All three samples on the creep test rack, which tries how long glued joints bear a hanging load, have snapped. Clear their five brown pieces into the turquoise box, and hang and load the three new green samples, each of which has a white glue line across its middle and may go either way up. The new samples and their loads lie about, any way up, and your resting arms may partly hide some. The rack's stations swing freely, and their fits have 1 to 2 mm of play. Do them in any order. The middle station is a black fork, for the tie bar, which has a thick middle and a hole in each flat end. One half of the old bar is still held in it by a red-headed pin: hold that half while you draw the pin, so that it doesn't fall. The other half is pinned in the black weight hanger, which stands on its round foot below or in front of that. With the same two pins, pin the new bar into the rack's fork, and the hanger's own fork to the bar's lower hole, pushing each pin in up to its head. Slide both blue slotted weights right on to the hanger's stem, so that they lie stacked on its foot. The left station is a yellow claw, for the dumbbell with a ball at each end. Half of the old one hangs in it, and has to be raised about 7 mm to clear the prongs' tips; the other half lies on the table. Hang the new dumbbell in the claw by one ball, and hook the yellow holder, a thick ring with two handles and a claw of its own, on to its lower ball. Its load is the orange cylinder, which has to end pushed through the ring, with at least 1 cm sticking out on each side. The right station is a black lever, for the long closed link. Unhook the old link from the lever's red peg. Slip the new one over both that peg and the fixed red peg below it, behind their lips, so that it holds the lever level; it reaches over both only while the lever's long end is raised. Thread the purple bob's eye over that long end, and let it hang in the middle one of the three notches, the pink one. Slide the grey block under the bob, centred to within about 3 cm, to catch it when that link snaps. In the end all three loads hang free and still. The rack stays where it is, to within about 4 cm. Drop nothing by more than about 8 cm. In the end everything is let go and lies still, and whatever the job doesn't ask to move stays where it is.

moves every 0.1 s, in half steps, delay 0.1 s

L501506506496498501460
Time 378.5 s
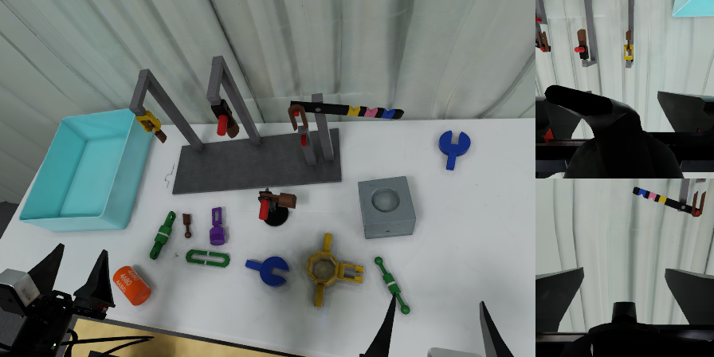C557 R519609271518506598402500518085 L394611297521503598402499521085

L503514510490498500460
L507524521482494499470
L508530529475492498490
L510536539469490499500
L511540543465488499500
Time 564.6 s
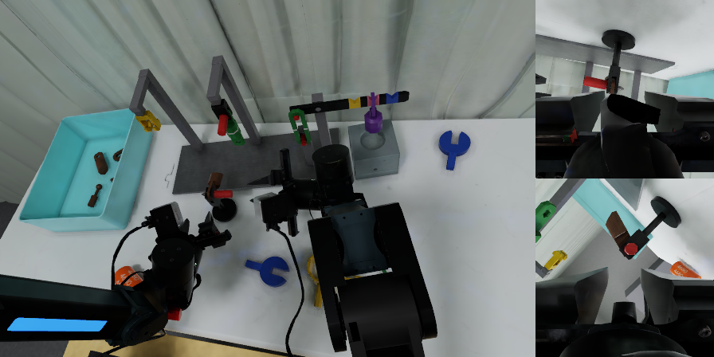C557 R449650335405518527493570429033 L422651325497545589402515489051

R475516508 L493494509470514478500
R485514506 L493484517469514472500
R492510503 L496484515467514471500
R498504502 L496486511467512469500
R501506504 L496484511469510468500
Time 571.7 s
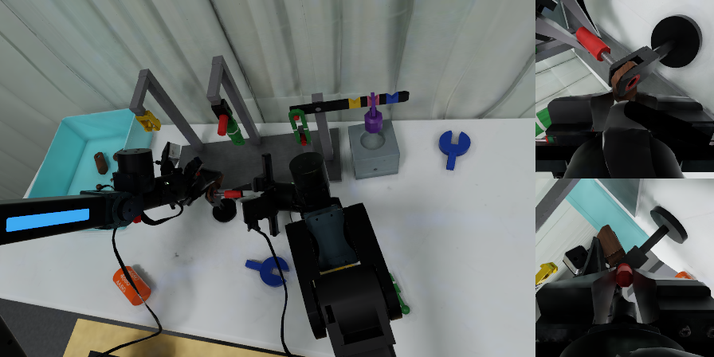C557 R440655339405516528491570429015 L429658351557565551430570489026

R514496496
R512492496
R510490498
R506488501
R502488502
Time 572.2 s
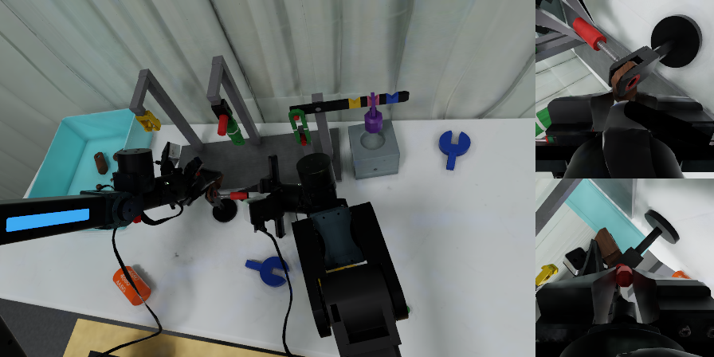C557 R443656338406517528491569428015 L429658351557565551430570489026

R500488500
R500488500
R500488502
R500490502
R500496500
hold
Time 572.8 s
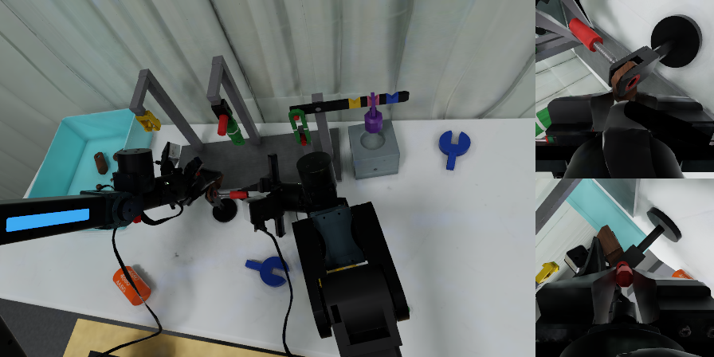C557 R443655338405516528491570429015 L429658351557565551430570489026

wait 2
R502498502496502503490 L500500502
R502498502492506503490 L501500506
R506496501483512505490 L502500514
R509496503475518506490 L503498520
R509492505469522509490 L500494524
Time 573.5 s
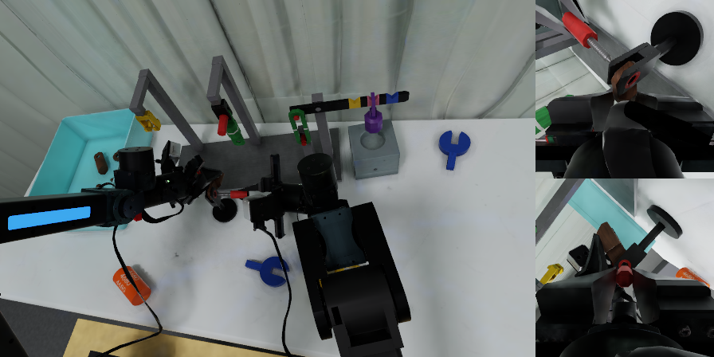C557 R444654338407516531486564424015 L429658353555566551429569488026

R509492507465524511490 L498490529
R511490508466526513490 L476484518504496499490
R511490508466526513490 L456480505507492503490
R511490506470524513490 L438476489507490505490
R507492505474522514490 L433476482509490505490
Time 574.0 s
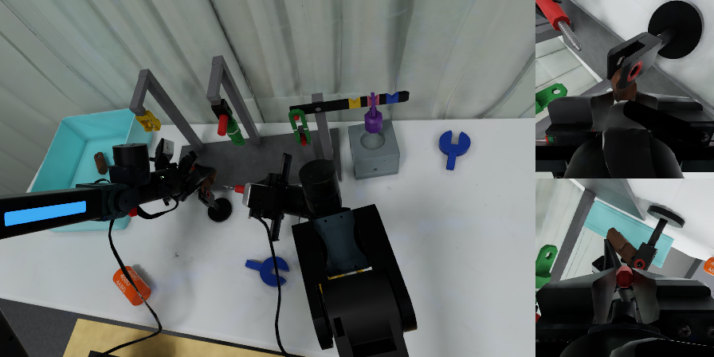C557 R447652339411518543468543416015 L422658354551568553428567483026

R505494505476520514490 L434474476509490505490
R503496506485512508490 L462476490510496502490
R505492505487512508490 L462476490510496502490
R507492503485514510490 L451476483510494502490
R507492505482516513490 L434474476509490505490
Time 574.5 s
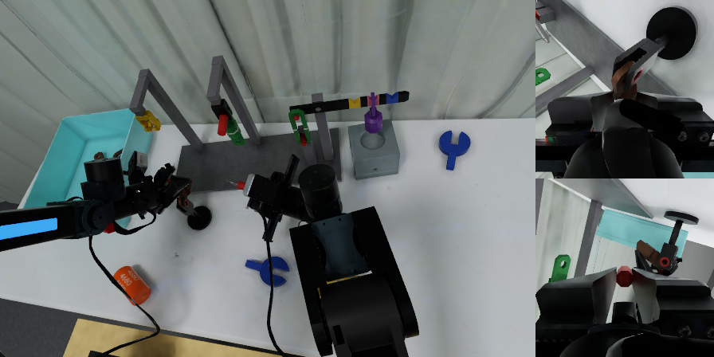C557 R449651339415518550456527415015 L409657348543570558426563478026

R503494506487512508490 L456476489509494503490
R503494506485512510490 L456474492509494505490
R505494503484516513490 L447472486509494507490
R507492503482518515490 L433470482509492509490
R503492504489512510490 L456476490509496505490
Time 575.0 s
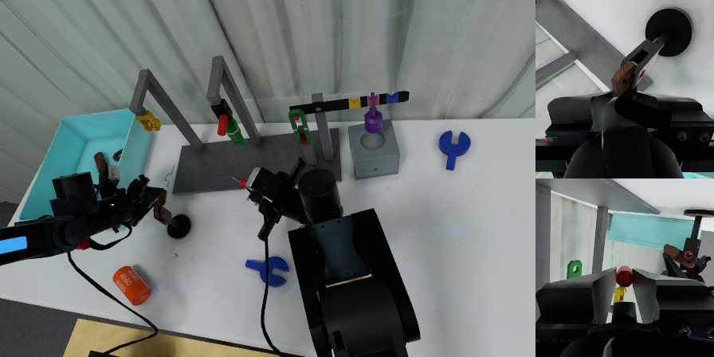C557 R450650339420518557444510418015 L393653342532571563424559472026

R505490505489512510490 L457472496507496509490
R507492505486514512490 L447466496506494511490
R507490505482516515490 L430460494506492515490
R503492504488512512490 L453472497506496511490
R505492505490512512490 L456470501504498512490
